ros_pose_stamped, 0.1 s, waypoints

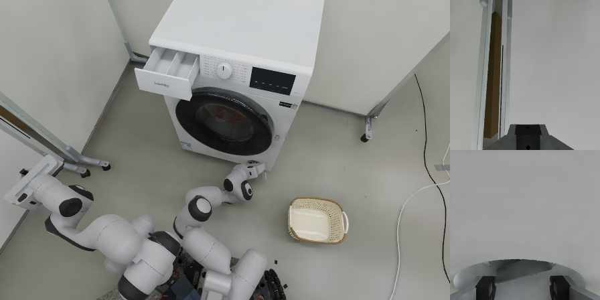R 627 -180 101, 80 -38 -47, 0 -79 62, 45. L 121 647 615, 25 96 -13, -97 25 0, 0. Camera 12 -168 1444, 44 12 -89, 27 -96 0
right_pose: {position: {x: 0.6275, y: -0.1800, z: 0.1015}, orientation: {x: 0.846, y: 0.144, z: 0.421, w: 0.294}}
right_gripper: {position: 0.0454}
left_pose: {position: {x: 0.1206, y: 0.6471, z: 0.6155}, orientation: {x: -0.461, y: 0.596, z: 0.402, w: 0.520}}
left_gripper: {position: 0.0000}

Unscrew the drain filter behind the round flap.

right_pose: {position: {x: 0.6341, y: -0.1835, z: 0.0992}, orientation: {x: 0.851, y: 0.141, z: 0.414, w: 0.291}}
right_gripper: {position: 0.0462}
left_pose: {position: {x: 0.1199, y: 0.6473, z: 0.6156}, orientation: {x: -0.461, y: 0.596, z: 0.402, w: 0.521}}
